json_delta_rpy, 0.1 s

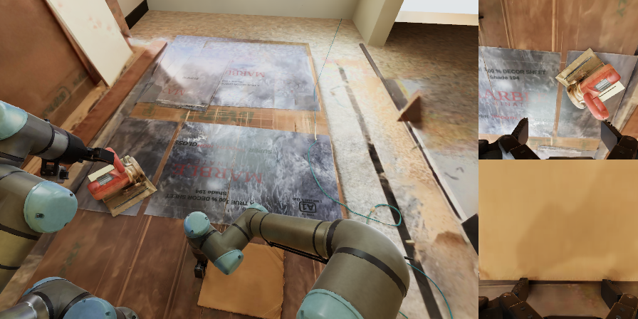R 254 155 1, 0 0 -100, -100 10 0, 88. L 369 461 422, 48 -1 -87, -2 100 -2, 88. Camera -79 13 974, 67 5 -75, 9 -100 2

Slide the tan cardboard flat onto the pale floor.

{"right": {"position": {"x": 0.2, "y": -21.3, "z": 0.3}, "rotation": {"roll": 0.0, "pitch": -0.2, "yaw": 0.2}}}
